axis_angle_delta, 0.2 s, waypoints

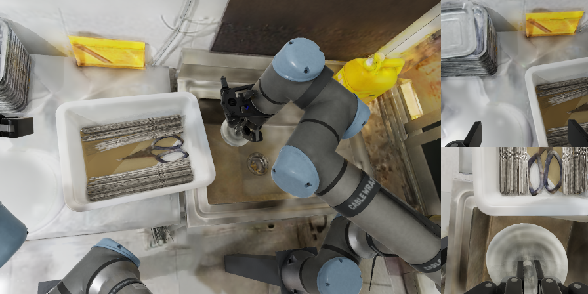R 415 -77 300, 0 0 -100, 99 14 0, 13. L 375 424 416, 47 0 -88, -1 -100 -1, 88. Camera 146 196 955, 30 -30 -91, -10 -95 28

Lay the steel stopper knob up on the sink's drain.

right position: 3.1 -0.4 -4.8; rotation: -0.45 0.88 -0.12 0.2; gripper: 0.0
